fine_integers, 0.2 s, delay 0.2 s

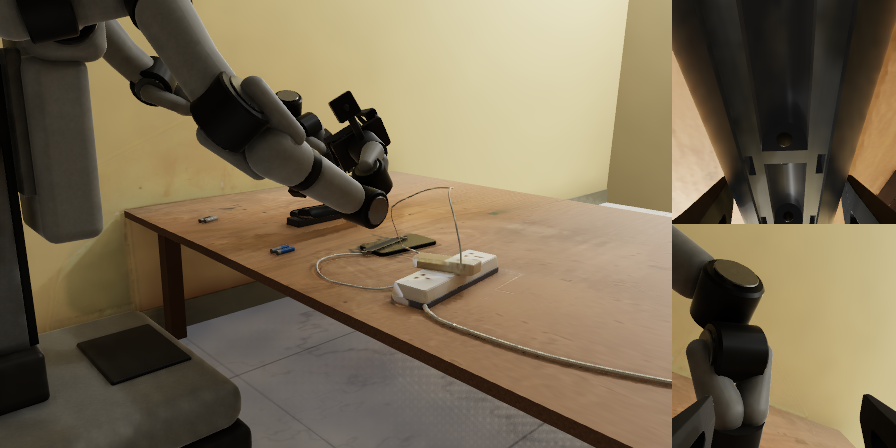R 461 -173 252, 25 91 34, 76 -40 51, 64. L 555 -46 58, 32 -2 -95, -14 99 -7, 46. Camera -258 -1025 341, 62 75 -25, 77 -64 0
46141,-17321,25248,-9107,-12345,-20317,6352,55484,-4565,5840,-2071,28083,-648,4582

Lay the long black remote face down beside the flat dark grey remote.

46134,-17314,25254,-9123,-12348,-20312,6416,55651,-5527,3784,-1229,27852,-35,84
